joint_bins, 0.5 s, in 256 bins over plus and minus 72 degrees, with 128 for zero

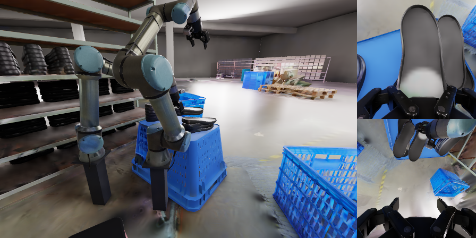R joints -110 -59 -79 -89 90 17, 254 -461 1052, 65 -23 -72, 52 83 20, 88. L joints -138 -99 -103 -51 88 -173, 295 -328 603, 18 -26 -95, -82 -58 0, 84. Camera -783 -431 920, 94 10 -32, 10 -99 -1

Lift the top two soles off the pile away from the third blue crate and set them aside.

128 128 128 128 128 128 255 139 137 101 157 132 112 143
